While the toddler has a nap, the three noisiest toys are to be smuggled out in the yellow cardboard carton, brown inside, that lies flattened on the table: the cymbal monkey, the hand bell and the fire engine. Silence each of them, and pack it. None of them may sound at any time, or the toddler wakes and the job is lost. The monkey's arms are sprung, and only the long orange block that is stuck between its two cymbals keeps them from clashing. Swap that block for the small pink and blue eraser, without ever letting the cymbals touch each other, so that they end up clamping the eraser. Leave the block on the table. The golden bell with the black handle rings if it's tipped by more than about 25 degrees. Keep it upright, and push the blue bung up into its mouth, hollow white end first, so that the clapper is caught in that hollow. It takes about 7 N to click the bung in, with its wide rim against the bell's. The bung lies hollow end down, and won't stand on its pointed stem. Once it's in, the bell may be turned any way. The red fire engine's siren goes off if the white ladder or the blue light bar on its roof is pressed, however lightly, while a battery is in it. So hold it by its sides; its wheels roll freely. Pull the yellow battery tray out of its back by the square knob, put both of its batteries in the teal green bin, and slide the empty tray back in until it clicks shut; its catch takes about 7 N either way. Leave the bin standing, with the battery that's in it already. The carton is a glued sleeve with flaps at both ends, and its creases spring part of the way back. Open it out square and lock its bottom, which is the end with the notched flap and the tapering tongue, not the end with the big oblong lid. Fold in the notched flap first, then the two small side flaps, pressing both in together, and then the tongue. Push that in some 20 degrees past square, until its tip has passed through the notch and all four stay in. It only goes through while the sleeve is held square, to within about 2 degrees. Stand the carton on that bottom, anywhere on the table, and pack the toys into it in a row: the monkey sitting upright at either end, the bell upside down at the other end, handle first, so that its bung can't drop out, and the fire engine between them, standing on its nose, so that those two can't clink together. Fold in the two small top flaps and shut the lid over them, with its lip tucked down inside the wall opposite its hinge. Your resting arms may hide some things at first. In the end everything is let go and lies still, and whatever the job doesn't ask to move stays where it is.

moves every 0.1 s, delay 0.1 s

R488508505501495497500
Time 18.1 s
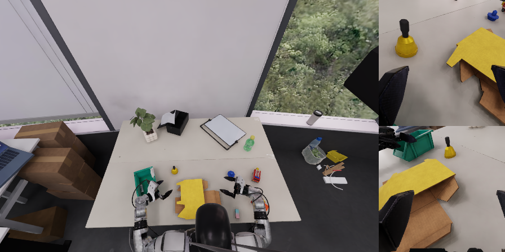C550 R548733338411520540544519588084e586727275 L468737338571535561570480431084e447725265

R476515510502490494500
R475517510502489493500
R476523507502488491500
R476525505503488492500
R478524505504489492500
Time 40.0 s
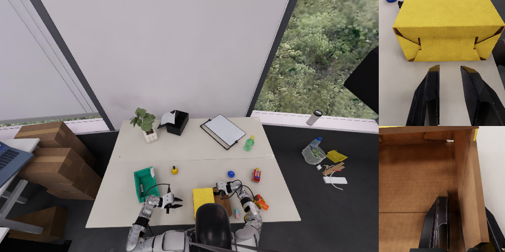C550 R530758333409541496496502600013e579722292 L490741314590544505506499400021e441714265

R499495502
R499496502501499500512
R499498501501499500512
R500500500500500500506
hold
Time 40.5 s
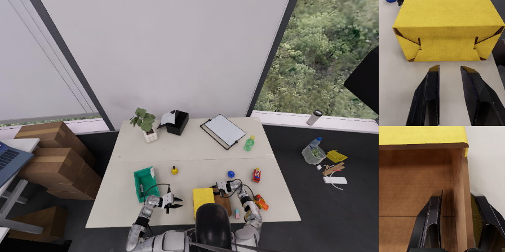C550 R529756334409540496495500600024e579722293 L490741314590544505506499400021e441714265

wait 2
R513493501500500500506
R526486502500500500506
R522486502
R520482503501503497508
R522478503501506493508
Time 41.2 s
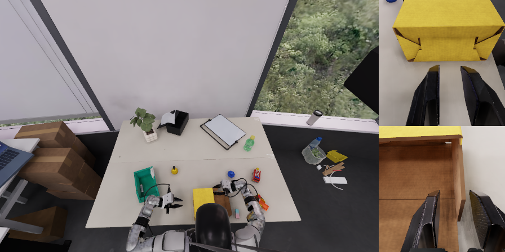C550 R536753334409542496496501600031e583719291 L490741314590544505506499400021e441714265

R524473501500508490511
R519472497500508491508
R512478483500504493505
R506485469500500495500
R500491474
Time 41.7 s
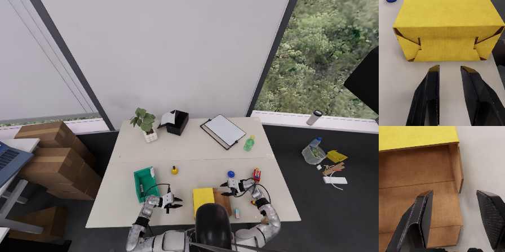C550 R547745330416555504506502600044e594709284 L490741314590544505506499400021e441714265

R499493474502498498500
R500496470502499497500
R502497470502498497500
R499498470503497505500
R501500471503496511500
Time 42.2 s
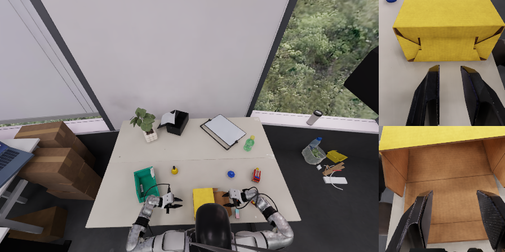C550 R548744316419559501503503600044e599703273 L490741314590544505506499400021e441714265

R503502472502497513500
R502498486504498508500
R504500489503499506506
R504502488502498505506
R505504487501499506500
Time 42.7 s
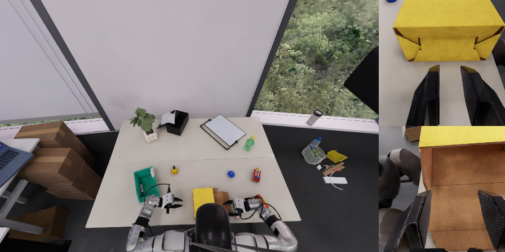C550 R547745305411546499499501600048e600703266 L490741314590544505506499400021e441714265

R504504489501499505500
R504504490501499503500
R504504491501499502500
R504504491501499502500
R504505492
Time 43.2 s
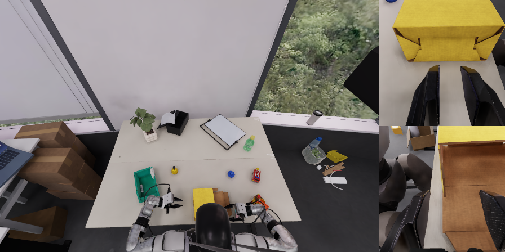C550 R548746301408539498498500600050e600705264 L490741314590544505506499400021e441714265

R504505492500499501500
R503504493
R503504495
R502503497
R502503498
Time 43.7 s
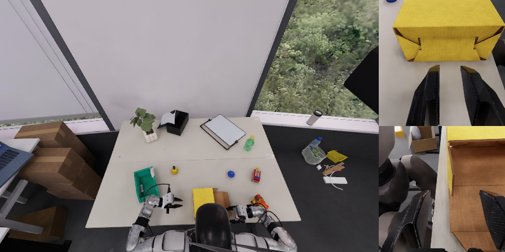C550 R548747299407537497497500600050e600706262 L490741314590544505506499400021e441714265

R502503498
R502503498
R502502498
R502502499
hold
hold
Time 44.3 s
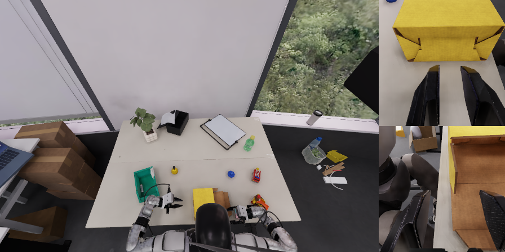C550 R549748298407538497497500600050e600706262 L490741314590544505506499400021e441714265

hold
hold
R492503499500499501500
R483506498
R475509496500498501494
R472510493499498501494
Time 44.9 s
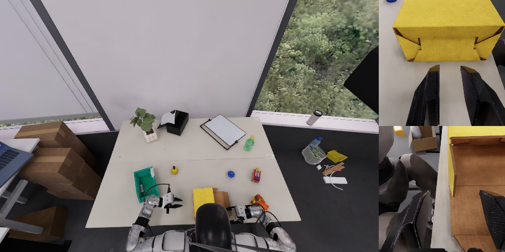C550 R546749298407537497496499600049e599708262 L490741314590544505506499400021e441714265

R481507495
R483506495499499500490
R483506496499499500490
R481506496499499501494
R484506496
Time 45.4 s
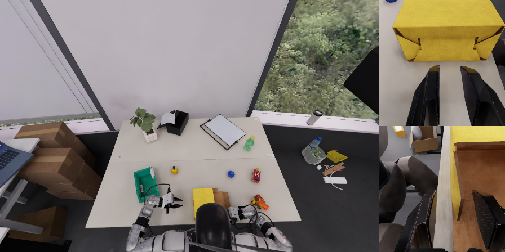C550 R537752297407537496495500600035e598712263 L490741314590544505506499400021e441714265

R487504496499499500487
R488503496500499500488
R489503496500499501493
R489502497
R489502497
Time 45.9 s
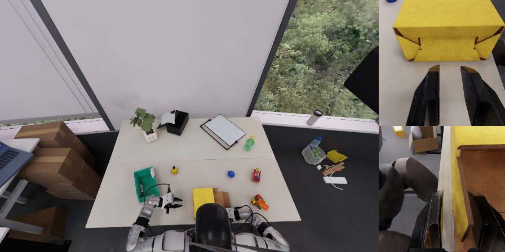C550 R533754297407537496495500600023e597715264 L490741314590544505506499400021e441714265

R491502497
R493501496499499500478
R495500497499499500478
R496499497499499501491
R497499497
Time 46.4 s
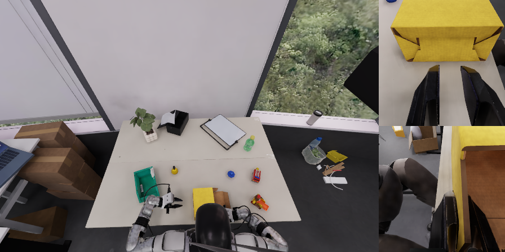C550 R531755297407537496495500600003e596716264 L490741314590544505506499400021e441714265

R497499497
R497499498
R497499498
R498499499
R499499499
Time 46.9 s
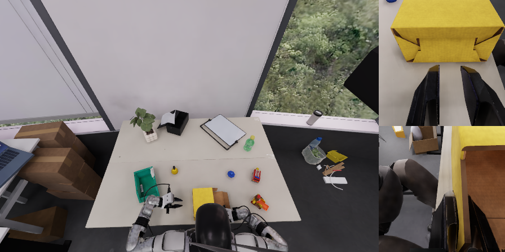C550 R531755297407537495495500600003e596716265 L490741314590544505506499400021e441714265

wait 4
R503491504505495496499 L488494498
R507483507510491492499 L475488496
R509479511514488489499 L466482496
R509479514514488488499 L465479497
R509483515513489489499 L488481508502494500494e494480499
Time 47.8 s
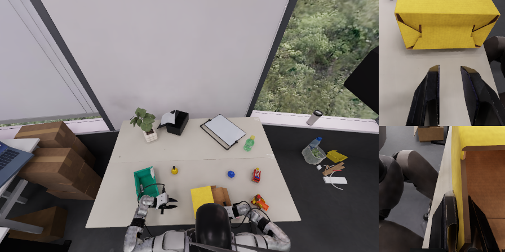C550 R533750299412546489483491598003e598711268 L482738312589544504506497400021e440711264

R509487514511491490499 L512484520502488500494e495482502
R508490513510493491499 L527487524502486500500
R509491515510493491499 L529489525500485499495
R509492518511492491499 L528487526500484500495
R509493518511493491499 L526487525499485501500
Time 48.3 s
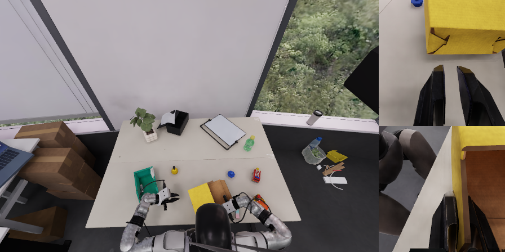C550 R536744303422560484466480592003e599706274 L487731321587545521523501403012e438705265

R510493521511493490499 L526488523498483501500
R510492522512493490499 L526487524498482500500
R509493521510494492499 L521491518497485500500
R510494523511493491499 L520489516496483501489
R510492527513491489499 L521486516496480501489
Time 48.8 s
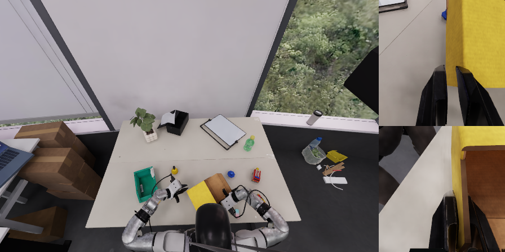C550 R539741310433572483450473583003e597704280 L498723332578546542546503411006e439704274

R511491530515490487499 L523477509494478501500
R511491530515490487499 L519477500491478501500
R511491531515490487499 L511489494491486502500
R510491532515490488499e489484521 L504502494493494501500
R510492531515490488499e489481520 L499507498496498501500
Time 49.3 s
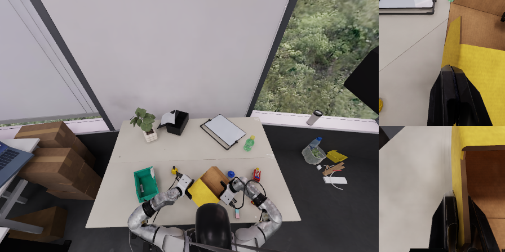C550 R542737321450586488431469565003e593703290 L506713335563549560568500427000e442702285

R510493530514490487499
R508495528514490488499
R507493529515490488499
R507493529515490488499e487483514
R505492529516490488499e487480514
